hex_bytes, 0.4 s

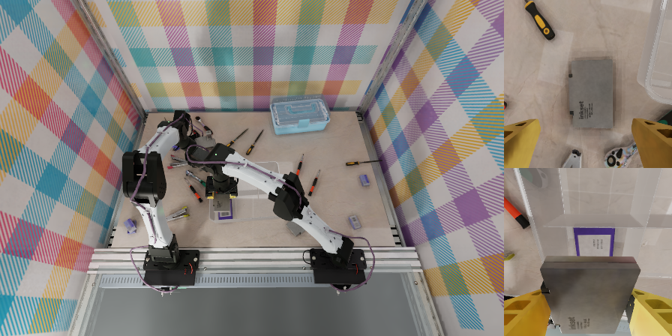R -119 843 377, -8 99 -11, 99 9 7, 60. L -221 864 581, 33 93 19, 24 11 -96, 80. Camera 950, 0 86 51, 100 1 0

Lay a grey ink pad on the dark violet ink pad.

7FF7FE7FD8067F97F97F8800800800800800800255
